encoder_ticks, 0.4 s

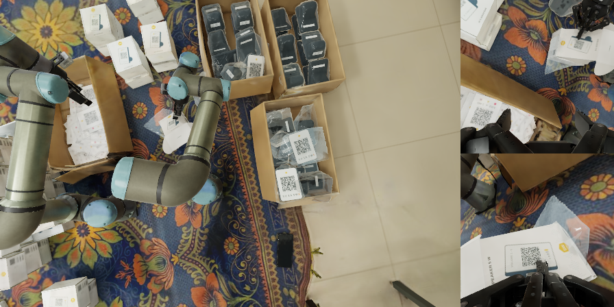R joints 68 -84 111 -81 -75 76, 369 -161 152, -43 45 -78, 85 -8 -52, 2. L joints 69 -87 81 -74 -104 -142, 457 126 364, -27 -16 -95, -80 -52 31, 88. Camera 68 -365 1240, 7 -1 -100, -21 -98 0
2823,1088,3316,1123,1191,2915,2,2830,1063,2970,1209,864,430,88

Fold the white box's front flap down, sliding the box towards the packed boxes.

2810,1025,3389,1068,1177,3019,1,2830,1063,2970,1209,864,430,87
